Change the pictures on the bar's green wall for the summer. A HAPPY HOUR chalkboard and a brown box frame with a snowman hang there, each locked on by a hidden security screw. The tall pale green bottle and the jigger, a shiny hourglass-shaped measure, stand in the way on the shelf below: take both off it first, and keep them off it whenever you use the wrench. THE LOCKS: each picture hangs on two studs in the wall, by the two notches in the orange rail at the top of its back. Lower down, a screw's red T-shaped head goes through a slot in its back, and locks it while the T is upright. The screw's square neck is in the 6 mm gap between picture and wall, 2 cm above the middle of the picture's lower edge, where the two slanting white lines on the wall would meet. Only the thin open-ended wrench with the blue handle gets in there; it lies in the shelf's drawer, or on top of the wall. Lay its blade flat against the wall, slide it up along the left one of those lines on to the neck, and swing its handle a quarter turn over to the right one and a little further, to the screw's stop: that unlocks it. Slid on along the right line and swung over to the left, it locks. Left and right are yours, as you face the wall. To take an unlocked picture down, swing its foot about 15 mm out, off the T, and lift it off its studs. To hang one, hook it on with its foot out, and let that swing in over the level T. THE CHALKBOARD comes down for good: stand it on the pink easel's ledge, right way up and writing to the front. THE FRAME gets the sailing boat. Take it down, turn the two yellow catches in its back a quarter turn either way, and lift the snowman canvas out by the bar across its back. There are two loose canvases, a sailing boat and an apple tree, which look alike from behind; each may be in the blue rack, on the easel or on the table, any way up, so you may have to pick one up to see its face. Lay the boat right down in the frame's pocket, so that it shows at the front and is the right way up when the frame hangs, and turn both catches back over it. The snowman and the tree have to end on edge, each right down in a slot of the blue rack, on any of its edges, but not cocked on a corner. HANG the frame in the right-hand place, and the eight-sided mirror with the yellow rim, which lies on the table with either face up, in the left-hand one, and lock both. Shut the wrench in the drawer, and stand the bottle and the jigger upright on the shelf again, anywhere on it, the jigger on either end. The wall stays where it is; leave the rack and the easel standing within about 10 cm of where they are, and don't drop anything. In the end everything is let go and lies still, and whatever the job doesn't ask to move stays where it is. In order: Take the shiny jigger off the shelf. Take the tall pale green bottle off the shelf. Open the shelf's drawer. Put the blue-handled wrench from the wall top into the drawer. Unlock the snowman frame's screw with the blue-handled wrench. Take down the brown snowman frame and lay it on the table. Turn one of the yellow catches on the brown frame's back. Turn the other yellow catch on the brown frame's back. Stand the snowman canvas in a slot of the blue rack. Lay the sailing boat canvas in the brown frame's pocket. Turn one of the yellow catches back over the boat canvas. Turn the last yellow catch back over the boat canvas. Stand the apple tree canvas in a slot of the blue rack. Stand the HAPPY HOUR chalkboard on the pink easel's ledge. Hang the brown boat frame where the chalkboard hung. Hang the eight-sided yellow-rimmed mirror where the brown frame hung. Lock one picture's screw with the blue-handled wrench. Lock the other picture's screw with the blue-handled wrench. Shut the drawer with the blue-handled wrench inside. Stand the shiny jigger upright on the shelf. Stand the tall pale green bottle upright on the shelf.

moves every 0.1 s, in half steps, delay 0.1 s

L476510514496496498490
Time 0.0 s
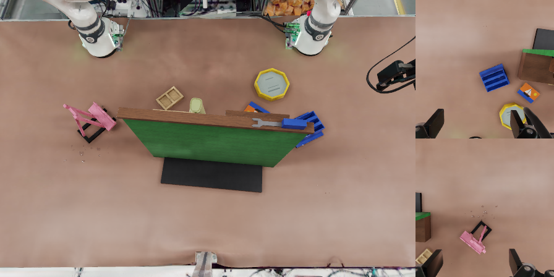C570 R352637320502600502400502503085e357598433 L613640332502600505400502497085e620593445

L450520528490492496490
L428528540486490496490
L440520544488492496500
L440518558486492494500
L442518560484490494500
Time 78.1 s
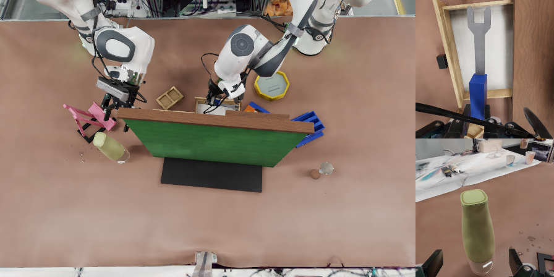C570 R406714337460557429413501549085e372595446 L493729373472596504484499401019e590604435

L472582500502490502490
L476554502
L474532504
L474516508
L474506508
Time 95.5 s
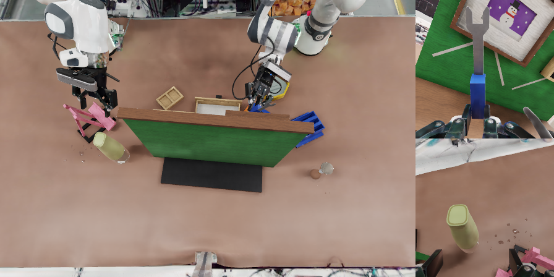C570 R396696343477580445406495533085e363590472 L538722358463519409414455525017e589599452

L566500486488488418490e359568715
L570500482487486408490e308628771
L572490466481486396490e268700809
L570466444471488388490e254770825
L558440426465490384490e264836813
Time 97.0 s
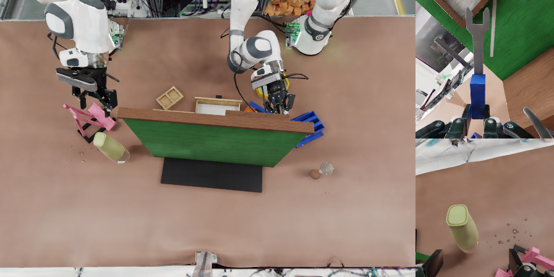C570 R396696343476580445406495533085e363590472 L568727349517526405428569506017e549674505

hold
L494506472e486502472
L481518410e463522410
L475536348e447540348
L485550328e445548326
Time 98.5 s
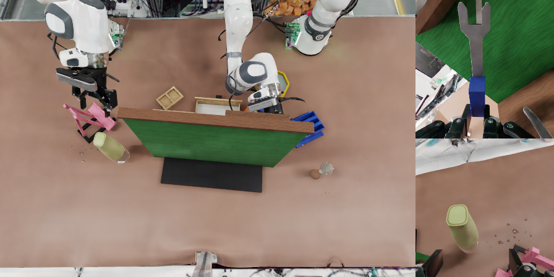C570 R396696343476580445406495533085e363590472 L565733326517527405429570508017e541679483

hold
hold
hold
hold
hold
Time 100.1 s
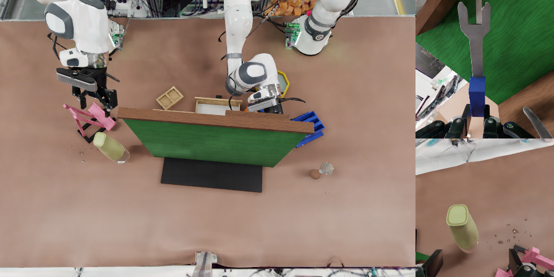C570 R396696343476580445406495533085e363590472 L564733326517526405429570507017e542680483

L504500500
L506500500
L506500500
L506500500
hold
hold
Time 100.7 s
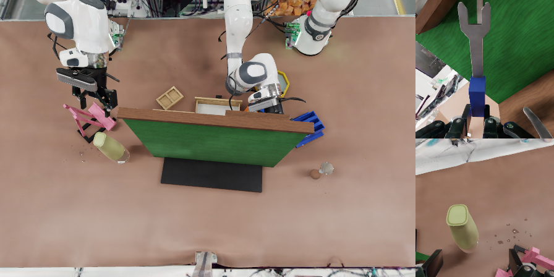C570 R396696343476580445406495533085e363590472 L565733326517527405429571507017e542679483

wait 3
L494494522
L490488544
L482474574498506514490
L475462596496510526490
L467446602492522556490
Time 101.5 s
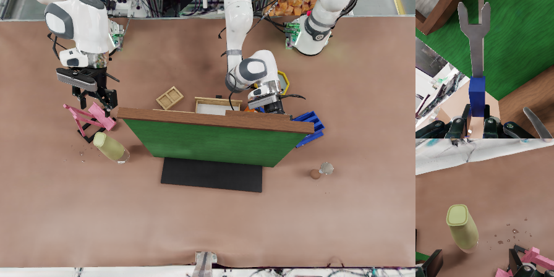C570 R396696343476580445406495533085e363590472 L564731331516527405428569508017e543677488

L465436598488530582490
L471434592487534602490
L477436588489532614490
L476442582489526624490e564356558
L470442574489520628490e556386542
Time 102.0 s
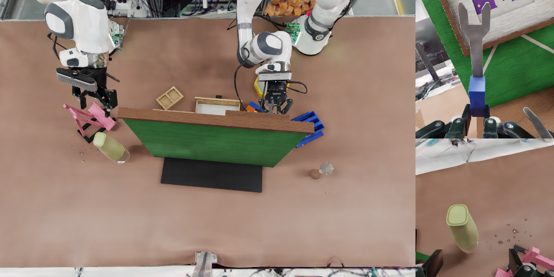C570 R396696343476580445406495533085e363590472 L556720347481517403405520522017e552657507

L466444564489510632490
L460446554489504634490
L456450546487498634490
L454452542485494634490
L454456538481490630490e508506516
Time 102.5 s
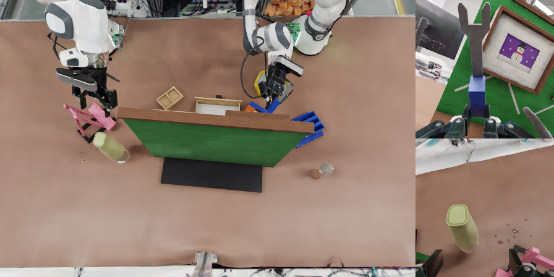C570 R396696343476580445406495533085e363590472 L552714357475493403416452525017e558644511

L450462534481486630490e502512510
L446468530479482626490
L444474526477478624490
L446482524475474622490
L450490518475470620490
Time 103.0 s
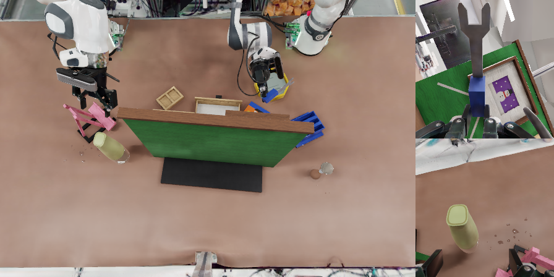C570 R396696343476580445406495533085e363590472 L546708366503470405469409527017e559644512

L454500512475464618490
L456506508473460614490
L456514504473456612490
L452520506471454608490
L450528506471452604490
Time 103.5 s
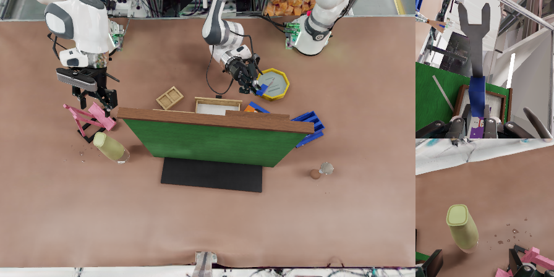C570 R396696343476580445406495533085e363590472 L541706371548473417524413542017e554644504

L446534506469448600490
L442540506469446596490
L438542504467444592490
L436548500467440588490
L434552498469438584490
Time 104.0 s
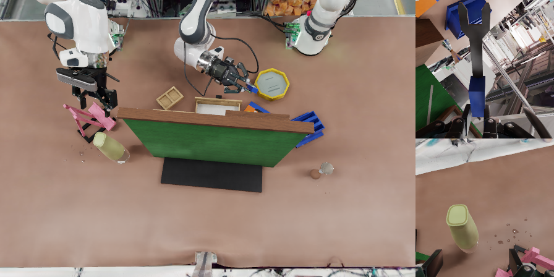C570 R396696343476580445406495533085e363590472 L536707374584504445547444568017e548644488

L432562494470438582490
L430570490470438580490
L430582484472440580490
L432590482474442582490
L434596478479444584490
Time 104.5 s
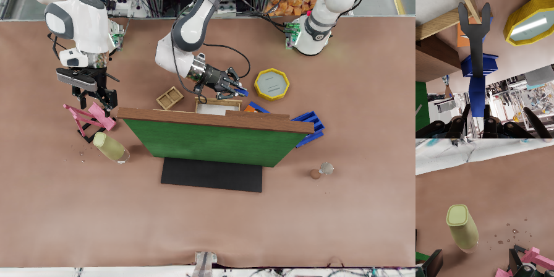C570 R396696343476580445406495533085e363590472 L529714374586546480534476591017e545643469

L436600476479448588490
L446608480480458572490
L460616492484464556490
L474620504488476532490
L478626510488486516490
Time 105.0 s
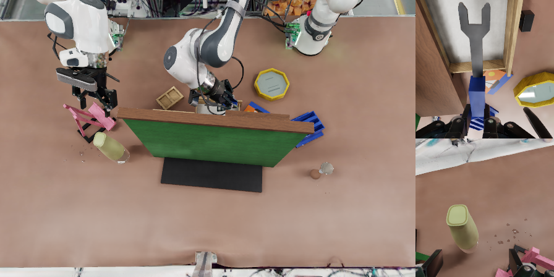C570 R396695343476580445406495533085e363590472 L522727368559580497514493599017e549635460

L478600510490492506490
L478574504490494502490
L480552496490494500490
L480544490488494500490
L482544490488494500490
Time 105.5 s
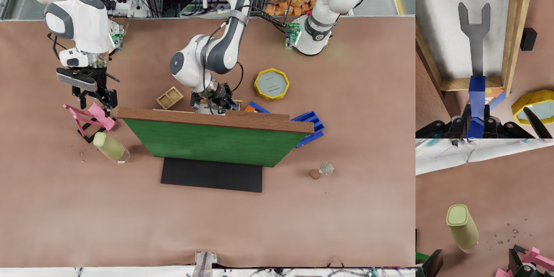C570 R396695343476580445406495533085e363590472 L522736371556583499512493599017e549635460

L480544490488494500490
L486540490490496500490
L492532490492498496490
L496522490494500496490
L498510492
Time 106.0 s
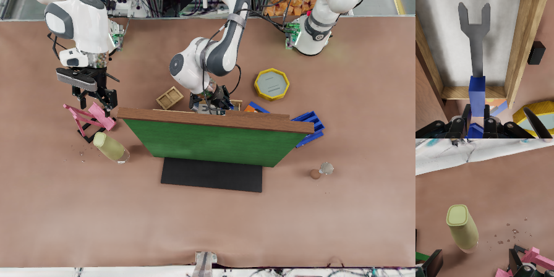C570 R396695343476580445406495533085e363590472 L519741370555583497509498600017e548638461

L498502494
L500494498
L502490498
L504490500
L504494502
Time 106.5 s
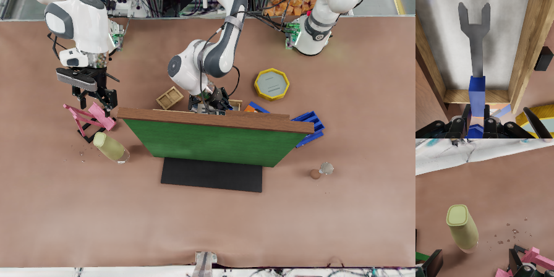C570 R396695343476580445406495533085e363590472 L519742369556583495510500600017e547640461

L504496506
L502498508
L502498508
L502498508
L502498508
L502498506
L502498506
L502498506
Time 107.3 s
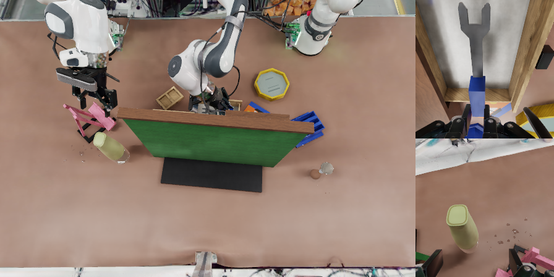C570 R396695343476580445406495533085e363590472 L519741369556583495509499600017e547640461

L500498504
L500498504
L502500504
hold
L502502502
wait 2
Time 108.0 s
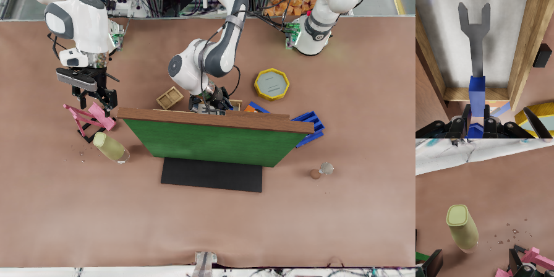C570 R396695343476580445406495533085e363590472 L519741369556583496509499600017e547639461

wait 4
L500508500
L500518500
L500526500
L500532500
L498534498500500502490
L498536494
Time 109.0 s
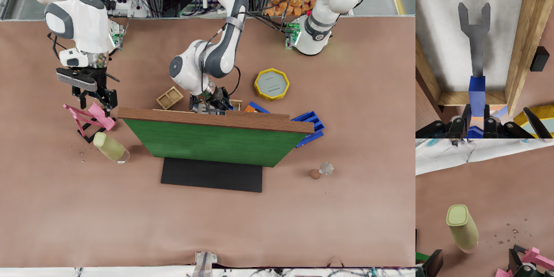C570 R396695343476580445406495533085e363590472 L519744371556583497510497599017e547640461

L498536492
L498536490
L498532488
L498532486
L498532484
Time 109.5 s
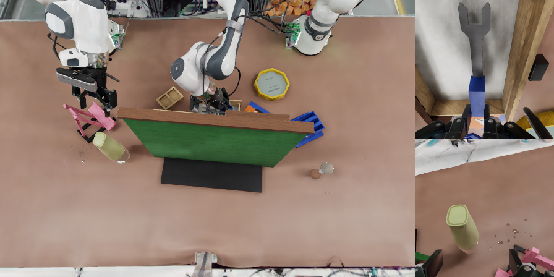C570 R396695343476580445406495533085e363590472 L519748372555584498510496599017e547640461

L500530484
L500528482494498500490
L500528482494498500490
L500528482494498500490
L500528482494498498490
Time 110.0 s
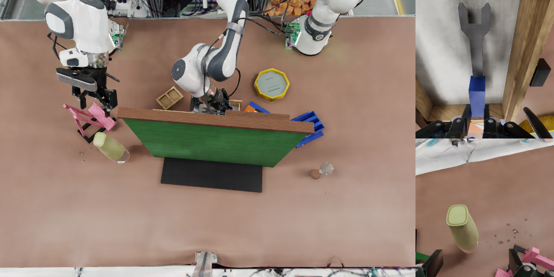C570 R396695343476580445406495533085e363590472 L519750373554584498510496599017e547640460

L500524482494498498490
L500522482494498498490
L498520482494498498490
L498518482494498498490
L498518482494498498514
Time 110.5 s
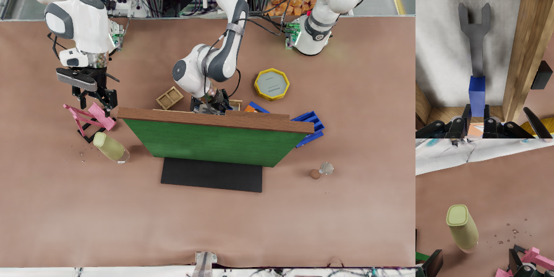C570 R396695343476580445406495533085e363590472 L519751373553585498510496599017e546641460

L500516482494498498511
L498510484496498498511
L496504488
L494498492
L496494496
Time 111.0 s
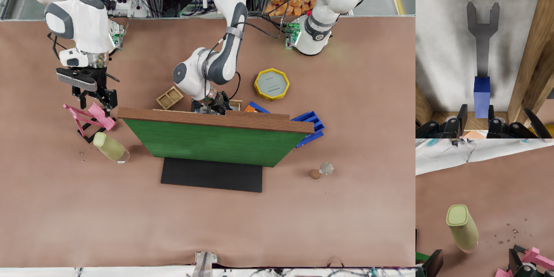C570 R396695343476580445406495533085e363590472 L519754370554584496509498600028e545643460

L500494500
L502494504
L504496504
L504498504
L502500504
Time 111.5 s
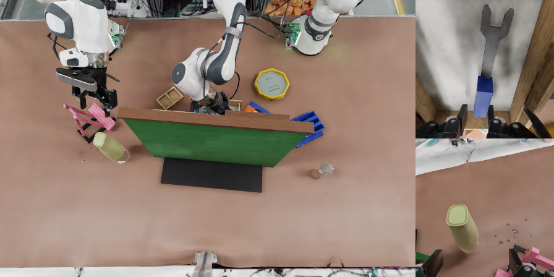C570 R396695343476580445406495533085e363590472 L519753370554584496509499600028e545644460

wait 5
L500500502500504506500
L500502502502508512500
L500502502502510518500
L506502506504512522500
L510496512504512524500
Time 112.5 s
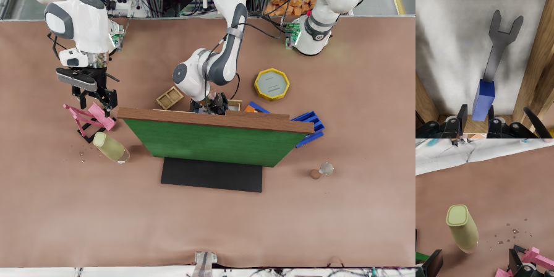C570 R396695343476580445406495533085e363590472 L518755369551586495511499599028e546643460

L510492518506512526500
L510490522506514526500
L510488524506514528500
L510490526506514528500
L510492528506514528500
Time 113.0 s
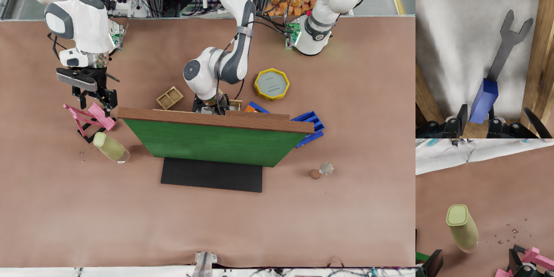C570 R396696343476580445406495533085e363590472 L518755367539592493518501598028e548637462

L508492530506510520500
L506492532506508514500
L502494532506506510500
L498496528504506508500
L498496526504504508500
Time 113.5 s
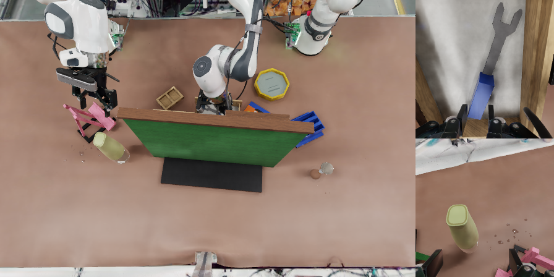C570 R396696343476580445406495533085e363590472 L519755368532595492521501598028e551632462

L498496524504504508500
L498494522504504506500
L500492516504502504500
L500494508
L500496502
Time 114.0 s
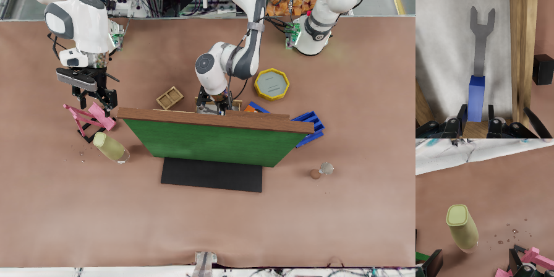C570 R396696343476580445406495533085e363590472 L519754371528596494522499597028e552629463

L500500496
L500502494
L500504494
L502502492
L502502492
L502502492
L502502492
L502502492
L502502492
L502502492
L502502492
L500502492
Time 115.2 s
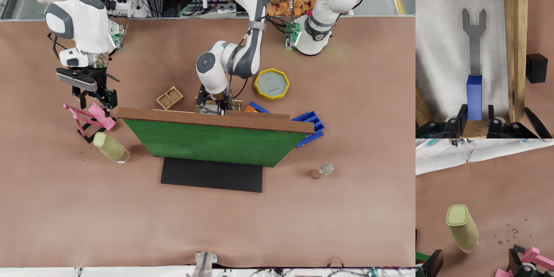C570 R396696343476580445406495533085e363590472 L519754371528596494523499597028e553628463

L500502494
L498502494
L496500496
L496500498
hold
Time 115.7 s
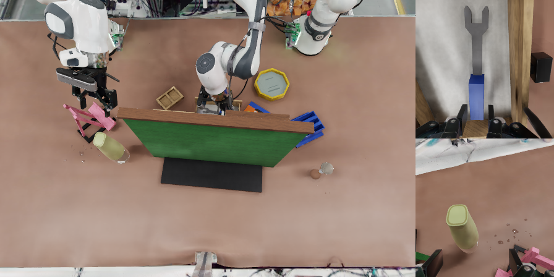C570 R396696343476580445406495533085e363590472 L519754371529596494523500597028e552629463

hold
hold
hold
hold
L502500502500500500472
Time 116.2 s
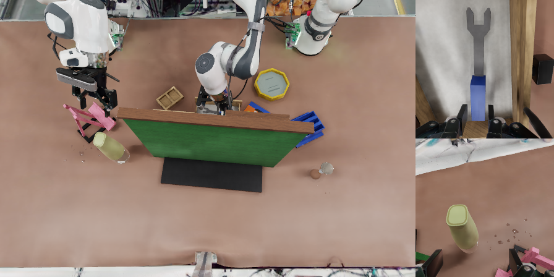C570 R396695343476580445406495533085e363590472 L519754370529596493523500597028e552629463

L502500502500500500472
L502500502500500500473
L502500502500500500482
L502500502500500500482
L502500502500500500482
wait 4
L502474502
L502450502
L502424504
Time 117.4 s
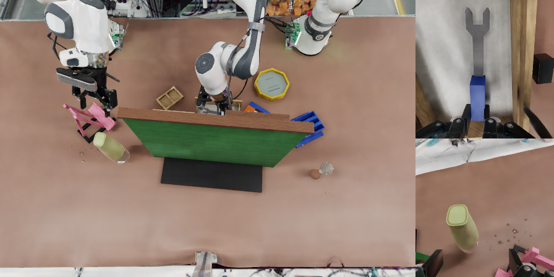C570 R396695343476580445406495533085e363590472 L519754370529595493523500597018e553628463

L498406508502502502490
L494396514504502504490
L492394518506502506490
L494422520506500506490
L496450520504500506490
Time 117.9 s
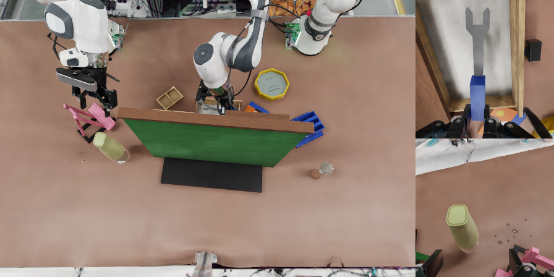C570 R396696343476580445406495533085e363590472 L520740368530595491524501597018e556624465

L498474518
L500486518
L502490518
L502490518
L500488516
